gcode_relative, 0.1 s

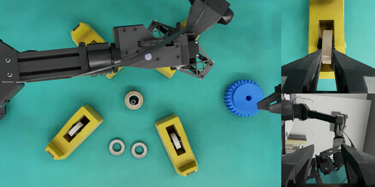R -12 -226 235, -24 96 12, -8 -14 99, 36. L 118 -70 100, 20 -13 -97, -57 -82 -1, 11. Camera -1 13 722, 2 0 -100, 1 -100 0

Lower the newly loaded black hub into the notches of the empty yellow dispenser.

T1 G91 G1 X0.0 Y0.0 Z0.0 A0.0 B0.0 C0.0 S37.2
T2 G91 G1 X0.4 Y0.2 Z-3.2 A-0.1 B0.0 C-0.2 S0.0
